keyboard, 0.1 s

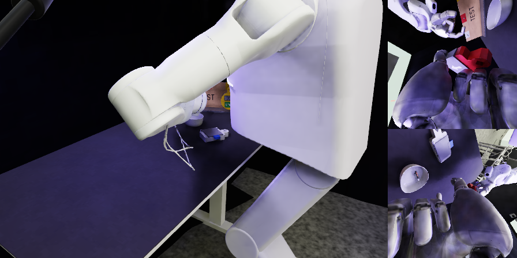R 28 326 1169, 0 83 -55, 77 -35 -53, 49, tips -49 -68 200, -46 -125 200, -21 -78 100, -1 -80 94, 19 -82 88. L -71 288 1031, 29 12 95, -91 34 23, 73, tips -41 63 203, -42 151 202, -12 79 104, 7 80 96, 27 83 87. Camera 498, 0 40 92, 100 0 0

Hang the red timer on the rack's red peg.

R> a17 r4 s16 k8 e5 j2 z3 L> a16 r13 w3 i7 q4 l6 x16
